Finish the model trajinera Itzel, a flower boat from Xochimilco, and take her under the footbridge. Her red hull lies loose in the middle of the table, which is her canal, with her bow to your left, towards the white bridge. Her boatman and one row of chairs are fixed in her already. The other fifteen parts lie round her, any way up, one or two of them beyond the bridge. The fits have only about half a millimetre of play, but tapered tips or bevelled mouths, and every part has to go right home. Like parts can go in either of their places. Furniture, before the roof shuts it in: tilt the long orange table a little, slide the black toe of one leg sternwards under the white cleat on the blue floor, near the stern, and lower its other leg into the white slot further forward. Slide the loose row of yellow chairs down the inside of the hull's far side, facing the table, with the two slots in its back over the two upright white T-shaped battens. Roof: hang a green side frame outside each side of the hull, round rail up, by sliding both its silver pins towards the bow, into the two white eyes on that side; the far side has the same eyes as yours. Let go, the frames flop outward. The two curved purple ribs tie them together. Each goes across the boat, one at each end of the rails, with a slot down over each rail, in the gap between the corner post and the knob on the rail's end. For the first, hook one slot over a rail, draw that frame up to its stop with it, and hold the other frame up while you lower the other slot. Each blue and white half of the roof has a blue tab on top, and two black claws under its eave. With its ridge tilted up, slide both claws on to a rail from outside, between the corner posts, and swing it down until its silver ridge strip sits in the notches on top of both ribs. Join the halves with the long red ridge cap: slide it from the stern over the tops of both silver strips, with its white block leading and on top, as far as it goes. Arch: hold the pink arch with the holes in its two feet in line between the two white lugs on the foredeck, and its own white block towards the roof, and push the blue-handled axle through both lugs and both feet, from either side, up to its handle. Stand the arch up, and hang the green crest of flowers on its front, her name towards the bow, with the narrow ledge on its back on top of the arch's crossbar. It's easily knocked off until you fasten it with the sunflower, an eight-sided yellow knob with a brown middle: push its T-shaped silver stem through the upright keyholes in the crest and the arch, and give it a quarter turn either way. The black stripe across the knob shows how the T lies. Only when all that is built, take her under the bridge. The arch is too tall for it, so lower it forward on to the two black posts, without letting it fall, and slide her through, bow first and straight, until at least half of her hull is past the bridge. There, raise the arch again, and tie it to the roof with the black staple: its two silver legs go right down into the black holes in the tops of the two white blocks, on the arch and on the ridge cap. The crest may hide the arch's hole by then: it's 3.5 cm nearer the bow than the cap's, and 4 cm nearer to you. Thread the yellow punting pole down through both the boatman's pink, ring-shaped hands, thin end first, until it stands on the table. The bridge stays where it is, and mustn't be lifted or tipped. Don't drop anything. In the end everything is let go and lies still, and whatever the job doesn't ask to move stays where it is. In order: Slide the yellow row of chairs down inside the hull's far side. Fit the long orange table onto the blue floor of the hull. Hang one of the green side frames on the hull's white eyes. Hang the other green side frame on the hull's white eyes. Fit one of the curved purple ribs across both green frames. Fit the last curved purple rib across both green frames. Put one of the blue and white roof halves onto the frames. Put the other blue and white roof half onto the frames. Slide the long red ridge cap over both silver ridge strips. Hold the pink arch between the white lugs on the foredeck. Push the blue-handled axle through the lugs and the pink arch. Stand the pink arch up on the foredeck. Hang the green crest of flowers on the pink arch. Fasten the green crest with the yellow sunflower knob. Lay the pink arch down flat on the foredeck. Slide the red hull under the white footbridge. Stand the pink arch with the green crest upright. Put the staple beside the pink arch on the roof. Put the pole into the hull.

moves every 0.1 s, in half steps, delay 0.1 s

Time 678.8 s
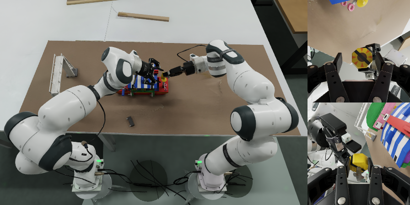C563 R518713399404518478507590543038e599648307 L517714398573567514524456587064e413648288

L512500508
L506500505
hold
hold
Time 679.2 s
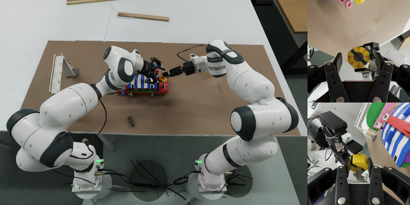C563 R518713399404518478507590543038e599648307 L519714399574566513524457587064e413648291

L496500499
L494500498
L494500498
L494500498
